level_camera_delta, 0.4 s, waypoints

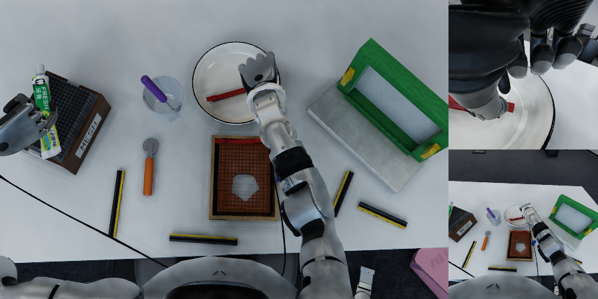R 62 912 376, 2 99 10, 28 10 -96, 14, tips 8 -79 134, 6 -106 134, 13 -74 87, 27 -78 83, 40 -81 75. L -334 778 278, -15 59 80, 98 -3 21, 54, tips -9 62 136, -10 131 133, 5 79 82, 19 82 79, 34 82 75. Camera 947, 0 97 25, 100 0 0

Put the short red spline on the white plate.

R496464483500503506508t499502501i500498501 L500500500500500500504t500501500
